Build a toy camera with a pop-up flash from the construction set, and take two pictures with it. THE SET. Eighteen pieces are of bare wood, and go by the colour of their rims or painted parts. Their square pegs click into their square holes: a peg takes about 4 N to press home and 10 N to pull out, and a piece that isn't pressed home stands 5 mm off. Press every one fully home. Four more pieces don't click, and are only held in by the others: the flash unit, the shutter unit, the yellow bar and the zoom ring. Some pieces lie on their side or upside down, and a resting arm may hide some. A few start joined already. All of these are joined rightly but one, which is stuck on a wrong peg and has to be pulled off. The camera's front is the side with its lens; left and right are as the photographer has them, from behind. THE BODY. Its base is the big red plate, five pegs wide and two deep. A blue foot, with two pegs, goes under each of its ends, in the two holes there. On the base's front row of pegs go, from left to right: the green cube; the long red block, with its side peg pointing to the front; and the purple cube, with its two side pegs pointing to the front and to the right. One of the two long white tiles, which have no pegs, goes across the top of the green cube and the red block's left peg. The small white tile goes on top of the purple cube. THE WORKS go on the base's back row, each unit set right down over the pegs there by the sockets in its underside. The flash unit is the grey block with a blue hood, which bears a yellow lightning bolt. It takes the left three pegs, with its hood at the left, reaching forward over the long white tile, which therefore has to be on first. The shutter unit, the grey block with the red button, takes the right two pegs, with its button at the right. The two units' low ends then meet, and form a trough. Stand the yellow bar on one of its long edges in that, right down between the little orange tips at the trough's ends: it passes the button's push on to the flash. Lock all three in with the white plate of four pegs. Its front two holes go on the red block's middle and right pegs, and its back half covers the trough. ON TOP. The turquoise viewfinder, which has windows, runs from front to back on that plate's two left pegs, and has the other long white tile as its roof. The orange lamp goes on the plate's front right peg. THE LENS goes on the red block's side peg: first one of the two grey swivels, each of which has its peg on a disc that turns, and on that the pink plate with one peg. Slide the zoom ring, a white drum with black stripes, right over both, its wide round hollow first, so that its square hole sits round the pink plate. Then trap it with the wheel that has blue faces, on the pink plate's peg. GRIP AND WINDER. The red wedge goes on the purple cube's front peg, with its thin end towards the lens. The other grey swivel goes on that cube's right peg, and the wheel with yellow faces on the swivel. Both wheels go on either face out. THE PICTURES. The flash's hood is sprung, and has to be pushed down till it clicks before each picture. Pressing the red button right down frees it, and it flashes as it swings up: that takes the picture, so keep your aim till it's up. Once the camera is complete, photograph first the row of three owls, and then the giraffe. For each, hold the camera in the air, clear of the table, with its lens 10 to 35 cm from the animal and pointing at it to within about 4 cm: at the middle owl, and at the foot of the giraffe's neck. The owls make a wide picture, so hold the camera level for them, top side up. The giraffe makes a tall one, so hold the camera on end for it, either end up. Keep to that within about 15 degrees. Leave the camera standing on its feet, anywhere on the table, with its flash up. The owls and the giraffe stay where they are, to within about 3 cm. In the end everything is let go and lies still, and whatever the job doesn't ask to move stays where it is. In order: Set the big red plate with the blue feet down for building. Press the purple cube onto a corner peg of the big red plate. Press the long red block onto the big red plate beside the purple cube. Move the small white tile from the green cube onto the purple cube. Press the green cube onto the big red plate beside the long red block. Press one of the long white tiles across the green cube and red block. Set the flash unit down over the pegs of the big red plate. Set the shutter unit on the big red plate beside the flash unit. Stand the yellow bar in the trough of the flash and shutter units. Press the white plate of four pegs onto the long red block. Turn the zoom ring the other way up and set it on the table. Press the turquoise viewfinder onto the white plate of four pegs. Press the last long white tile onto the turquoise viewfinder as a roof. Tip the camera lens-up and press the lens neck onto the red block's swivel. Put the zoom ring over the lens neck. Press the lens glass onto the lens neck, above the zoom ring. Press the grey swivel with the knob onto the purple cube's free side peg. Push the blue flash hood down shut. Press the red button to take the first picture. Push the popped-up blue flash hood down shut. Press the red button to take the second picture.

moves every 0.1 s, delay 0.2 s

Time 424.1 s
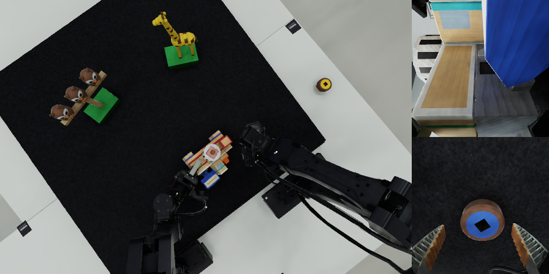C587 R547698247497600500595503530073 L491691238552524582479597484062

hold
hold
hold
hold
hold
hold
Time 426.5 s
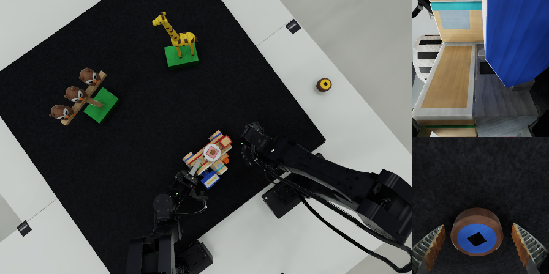C587 R548703247498600500595502532073 L491691238552524582479597484062

hold
hold
hold
R500500499500500500460
R500500499500500500460
R501500499500500500477
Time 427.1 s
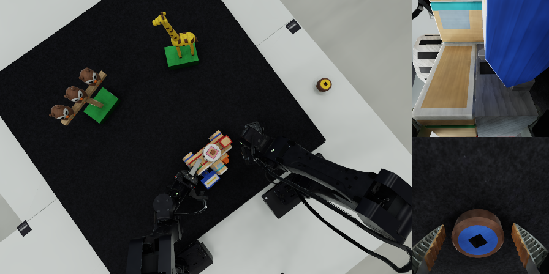C587 R548703247498600500595502532063 L491691238552524582479597484062

R500500500500500500480
R500500500500500500480
R500500500500500500480
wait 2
R500490500
R500480500
R490459503499499502490
R477441507499498504490
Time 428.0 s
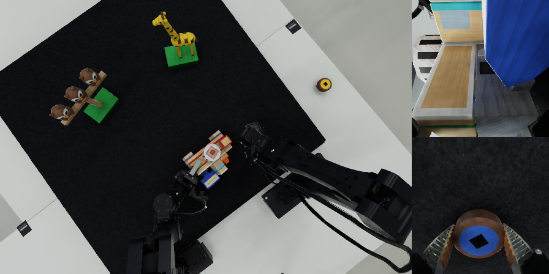C587 R548703247498600499595502532051 L491691238552524582479597484062

R466433508498497506490
R465435503495496505490
R465441497492495504490
R463446494491495504490
R458451491490494505490
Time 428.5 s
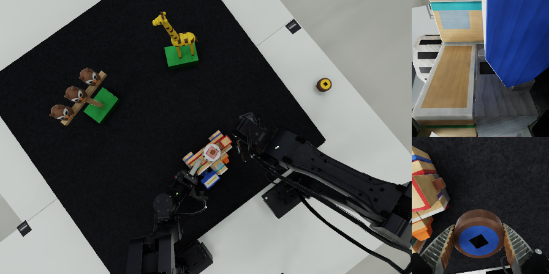C587 R535681253489599501593510535051 L491691238552524582479597484062

R453454490490493506490
R458470489491494506490
R467485488492495505490
R477496487493497503490
R480497490495498503490
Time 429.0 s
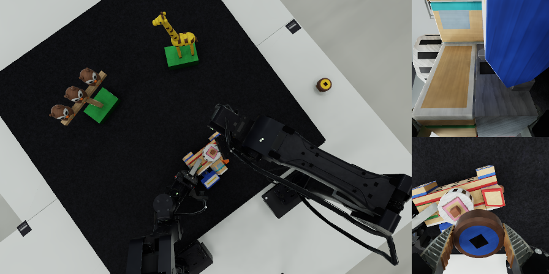C587 R517665253480598491588522541051 L491691238552524582479597484062

R482494494497499503490
R486497497499500503490
R488500498499500503490
R490503498500500503490
R490505497
